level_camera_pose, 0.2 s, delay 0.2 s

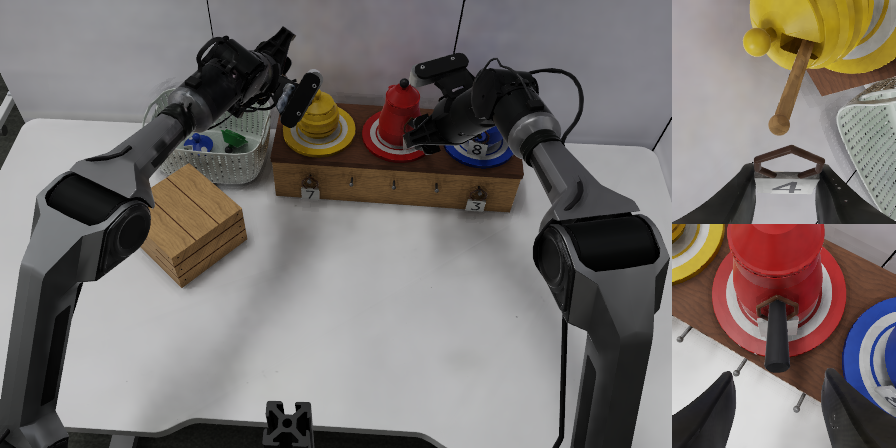R 145 705 710, -25 82 52, 90 0 43, 45. L -99 668 801, 11 66 74, -58 65 -49, 29. Camera 891, 0 79 61, 100 0 0
R536676428475582552590500543045 L475667450511566574442565451029

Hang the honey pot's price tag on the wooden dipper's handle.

R536676428475582552590500543046 L477667451511565576442566452000
